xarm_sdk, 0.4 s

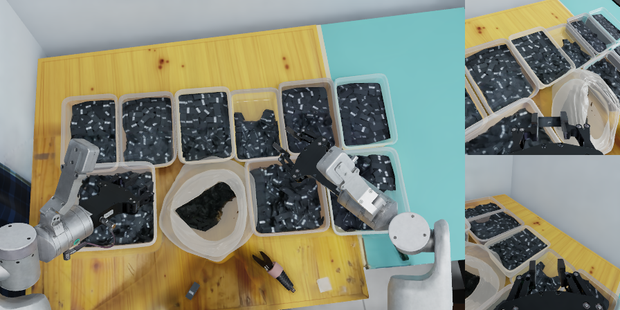R 502 -181 187, 77 59 -25, 64 -73 25, 29. L 477 95 137, 49 -63 -61, -59 -75 30, 31. Camera 241 -43 1020, 29 -4 -96, -15 -99 0
right.set_servo_cartesian([501.7, -180.6, 186.7, 134.8, -69.6, 84.4])
right.set_gripper_position(350)
left.set_servo_cartesian([476.7, 95.4, 136.6, 153.9, -47.4, -18.4])
left.set_gripper_position(371)

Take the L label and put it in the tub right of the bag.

right.set_servo_cartesian([516.4, -136.4, 189.5, 114.5, -68.1, 111.7])
right.set_gripper_position(343)
left.set_servo_cartesian([509.5, 47.2, 165.0, 128.4, -49.0, -3.0])
left.set_gripper_position(286)
